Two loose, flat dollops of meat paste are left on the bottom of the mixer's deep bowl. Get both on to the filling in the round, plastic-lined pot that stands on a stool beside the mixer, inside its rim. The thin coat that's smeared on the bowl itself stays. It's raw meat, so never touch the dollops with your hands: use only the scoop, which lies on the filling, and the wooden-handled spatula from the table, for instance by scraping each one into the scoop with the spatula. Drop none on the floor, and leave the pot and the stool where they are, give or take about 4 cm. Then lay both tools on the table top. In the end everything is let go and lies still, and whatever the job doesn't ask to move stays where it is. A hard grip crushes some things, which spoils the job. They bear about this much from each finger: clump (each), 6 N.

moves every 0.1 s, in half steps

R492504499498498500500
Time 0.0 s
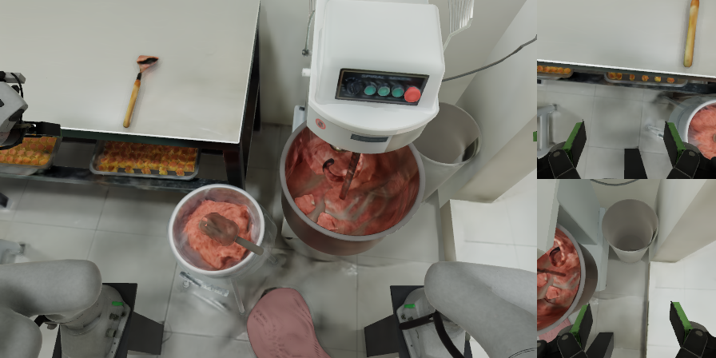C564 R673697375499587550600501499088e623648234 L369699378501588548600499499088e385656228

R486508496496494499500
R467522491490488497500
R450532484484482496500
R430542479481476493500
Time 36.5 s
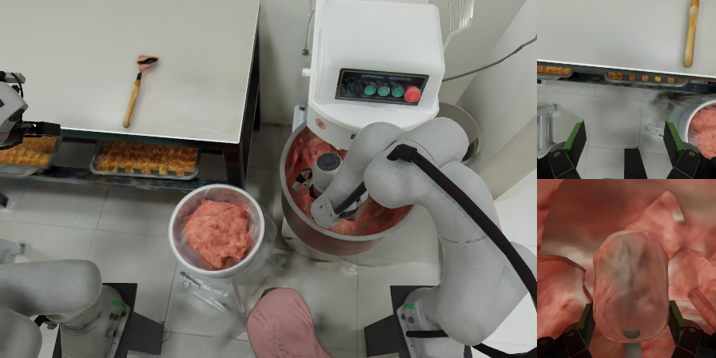C564 R557834381511599497551497586081e576668341 L369699378501588548600499499088e385656228

R541468494494488473490
R531472497495492479490
R528474500497494479490
R530474500497492479490
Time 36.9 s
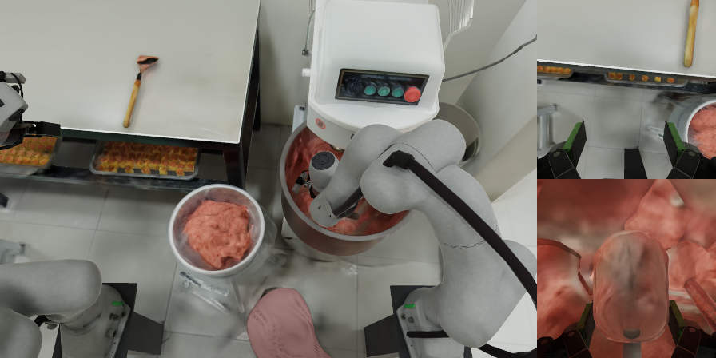C564 R560833381519598495547495588081e573667338 L369699378501588548600499499088e385656228

R534472501497492477490
R530472502497492477490
R524474502499494482490
R518476503500498486490
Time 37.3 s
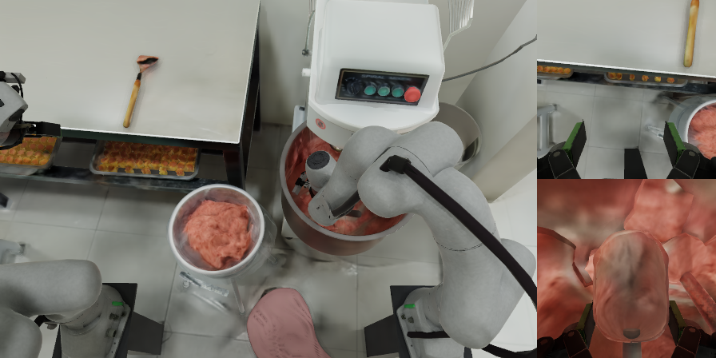C564 R562832380525597494544494590081e572667337 L369699378501588548600499499088e385656228

R516478502500498490490
R516480502501500490490
R516480504501498492490
R512480504501500492490
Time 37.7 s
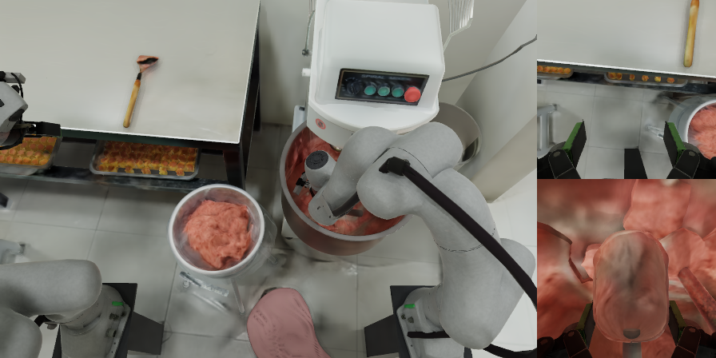C564 R564831381528596494543493590081e571667336 L369699378501588548600499499088e385656228

R504484503
R500488500
R496494499
hold
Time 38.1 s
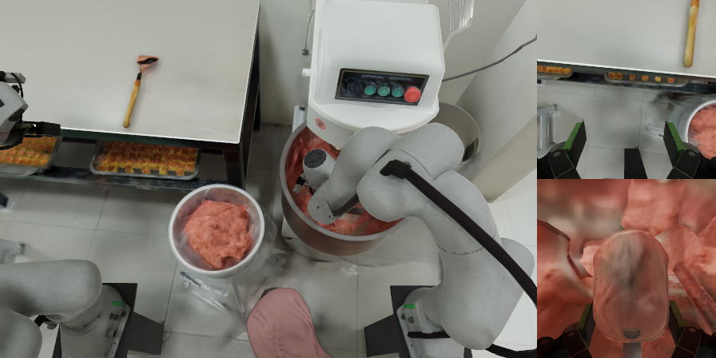C564 R564829381530595495543492590081e571665335 L369699378501588548600499499088e385656228

R503502496
R503504496
R503504496
R503504496
R503504496
R502504498
hold
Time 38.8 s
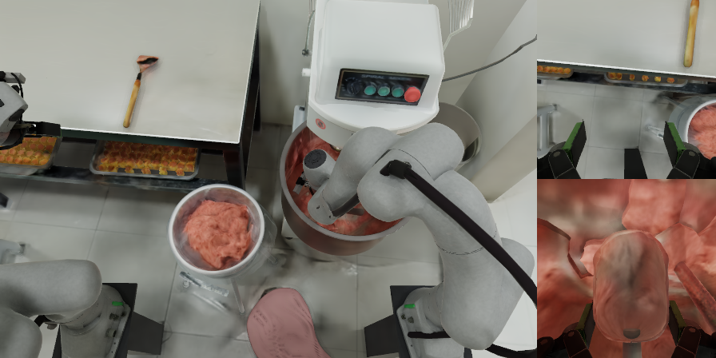C564 R564829381530595494543492590081e571665334 L369699378501588548600499499088e385656228

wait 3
R505496491498502500490
R511488481496506497490
R526478459491512491490
R541464441486518486490
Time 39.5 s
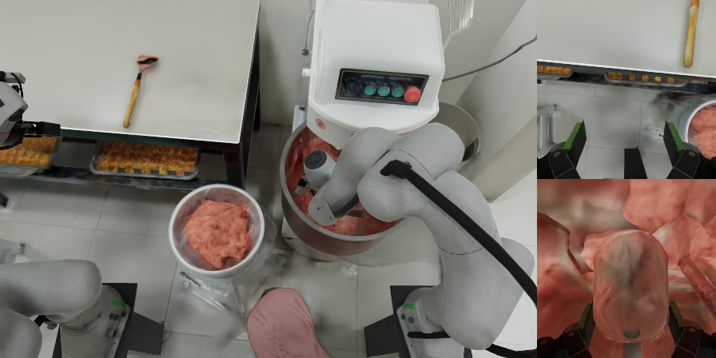C564 R567829378532594492545492589081e571665334 L369699378501588548600499499088e385656228

R551460429480520483490
R549460428480520483490
R544466434482520485490
R535480443483518489490
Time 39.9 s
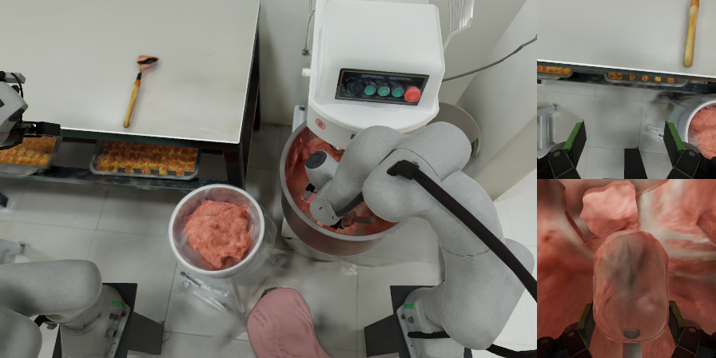C564 R575825369541589482551494586081e573662333 L369699378501588548600499499088e385656228

R525490451485516492490
R518496460487514494490
R511500465488512496490
R506504471490512499490
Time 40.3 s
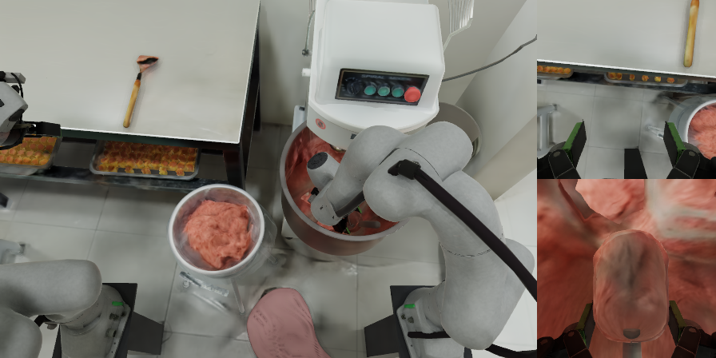C564 R580824365545586476554496584081e573662333 L369699378501588548600499499088e385656228

R502504476492510499490
R500508476492510499490
R500512476492510499490
R500516476492510501490
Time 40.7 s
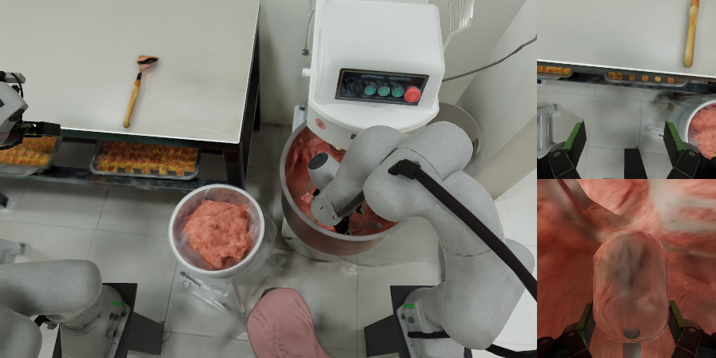C564 R581824363546585474555496583081e573662333 L369699378501588548600499499088e385656228

R498518475492510501490
R495518479494510501490
R492516483494508501490
R490514486496508501490
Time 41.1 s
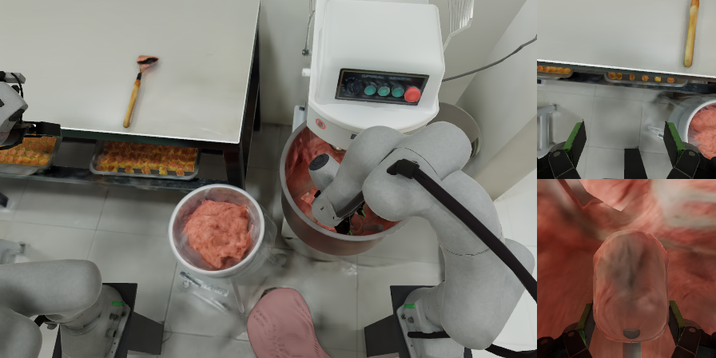C564 R582825362547584472556496583081e573663334 L369699378501588548600499499088e385656228

R488512488495508503490
R488512488495508503490
R488512488495506503490
R489510490495504503490
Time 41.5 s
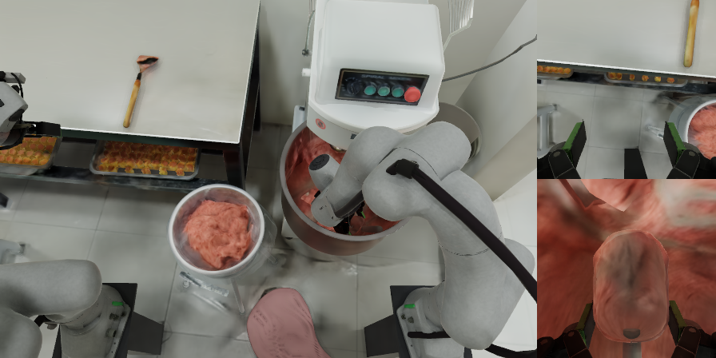C564 R582825360546584471558497581081e573663334 L369699378501588548600499499088e385656228

R493510495
R494506501
R495504505
R497502508
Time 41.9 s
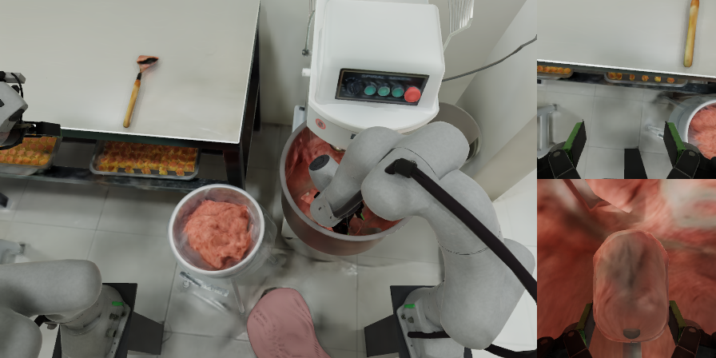C564 R581826360545584469559498581081e573664334 L369699378501588548600499499088e385656228

R499500506
hold
hold
hold
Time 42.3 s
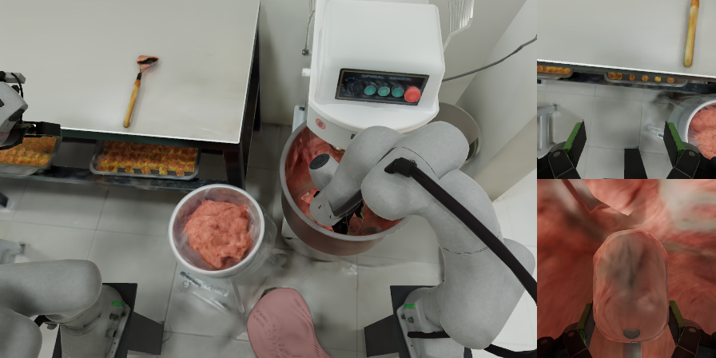C564 R581827360544584469558499581081e573664335 L369699378501588548600499499088e385656228

hold
R498504498
R498510498500500502490
R498520498501500504490
R498528500503500507490
R495532503505500509490
R495534505507500509490
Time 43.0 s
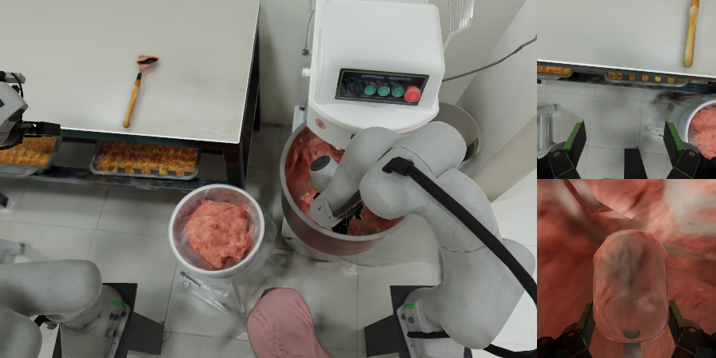C564 R581829360543585469558500581081e572665336 L369699378501588548600499499088e385656228

R488532510510496512490
R483528516514494516490
R483524522517490523490
R487520522519488525490
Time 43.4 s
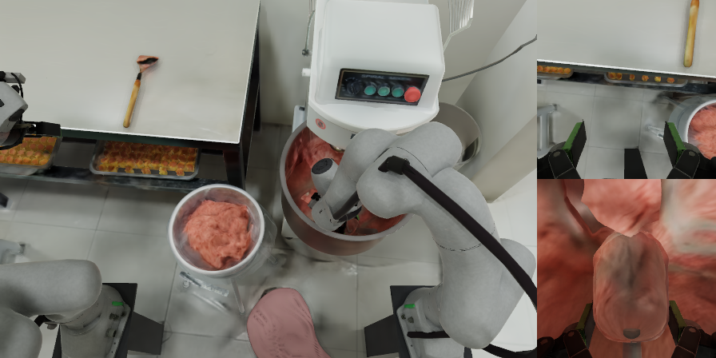C564 R578834363538589475556499583081e572667337 L369699378501588548600499499088e385656228

R494514525518486527490
R498510526516484527490
R496508526515480524490
R494506525513478522490
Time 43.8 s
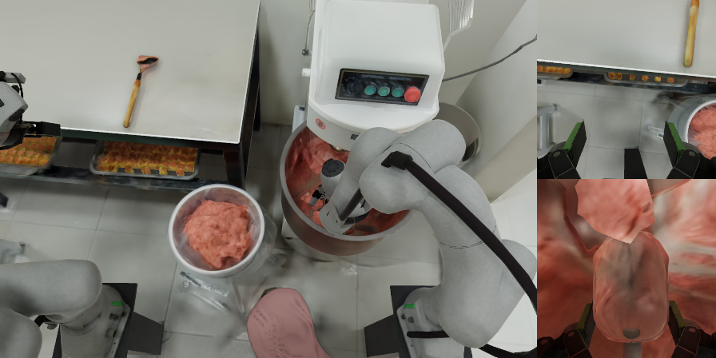C564 R577836368528595484550500587081e574668339 L369699378501588548600499499088e385656228

R493504517510482516490
R492502513508482513490
R491502509506482511490
R488502510506482511490
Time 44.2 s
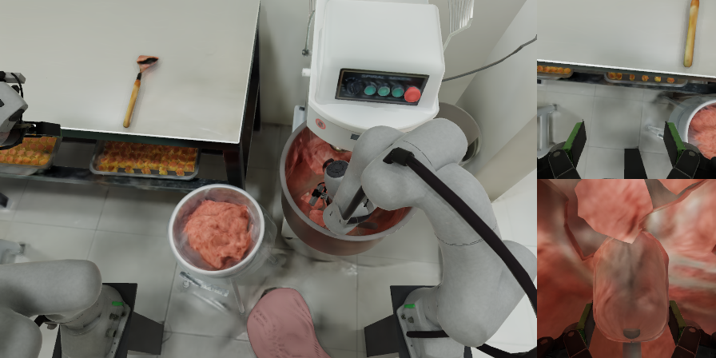C564 R576837370524596488545500589081e575668340 L369699378501588548600499499088e385656228

R491500509505484509490
R491500509505484509490
R488500512505484509490
R490500511505486507490
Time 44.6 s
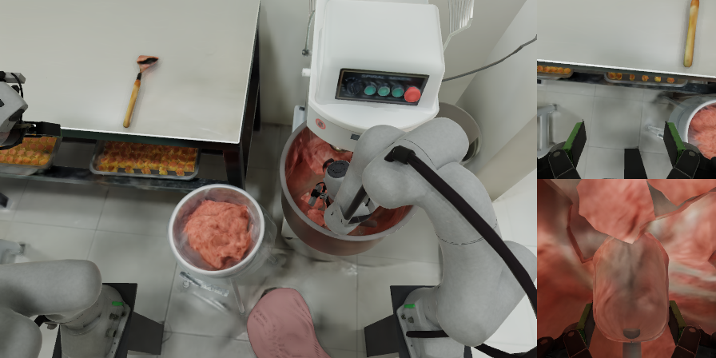C564 R575837372522597490540501592081e576668341 L369699378501588548600499499088e385656228

R493500507505490505490
R493500505505492505490
R493500503505494505490
R495500503505494505490
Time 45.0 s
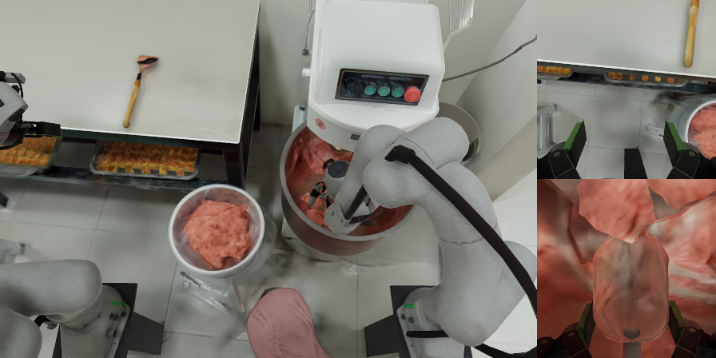C564 R574837372521597491538501592081e576668341 L369699378501588548600499499088e385656228

R496500501504494503490
R498500500504496503490
hold
R501498496
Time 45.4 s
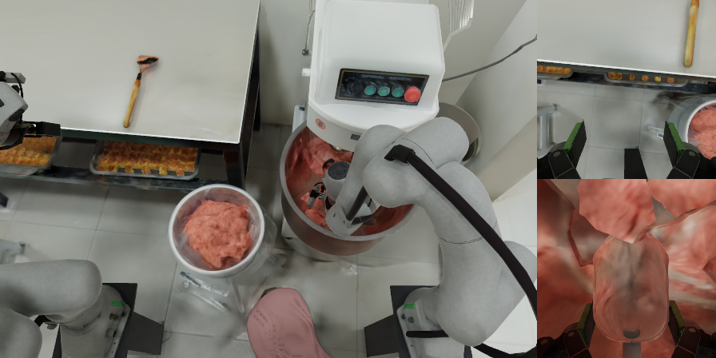C564 R574838373520598493535500594081e576669342 L369699378501588548600499499088e385656228

R503498494
R503496494
R501496496
R500496498
